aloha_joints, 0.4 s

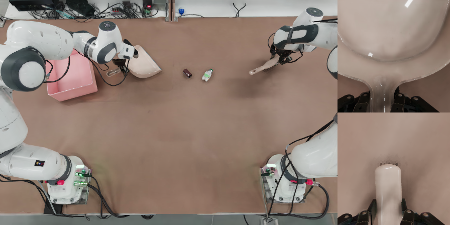R joints 0 28 -7 -115 6 144 49, 604 -593 53, 0 1 -100, -85 -52 -1, 39. L joints -11 29 -14 -116 13 143 19, 543 291 40, -2 2 -100, -78 -62 0, 27. Camera -94 21 1044, 36 1 -93, 0 -100 -1
[-0.189, 0.510, -0.248, -2.018, 0.226, 2.500, 0.339, 0.32, 0.000, 0.483, -0.119, -2.006, 0.098, 2.505, 0.862, 0.47]

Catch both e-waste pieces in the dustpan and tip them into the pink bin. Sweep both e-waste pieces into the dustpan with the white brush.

[-0.220, 0.514, -0.322, -1.929, 0.265, 2.392, 0.526, 0.00, 0.008, 0.310, -0.004, -2.155, 0.103, 2.532, 0.658, 0.00]
